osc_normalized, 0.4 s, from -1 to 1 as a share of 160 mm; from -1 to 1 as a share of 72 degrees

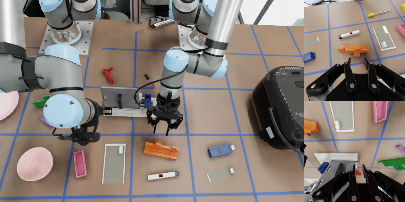R 504 -135 138, -44 3 -90, -2 -100 -3, 27. L 566 109 79, 49 -10 -87, -21 -98 0, 48. Camera 826 17 823, -47 7 -88, 2 100 7

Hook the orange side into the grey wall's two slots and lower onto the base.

[0.002, 0.001, 0.002, 0.000, 0.000, 0.000, 0.37, 0.110, -0.021, -0.213, 0.002, 0.001, -0.001, -0.10]
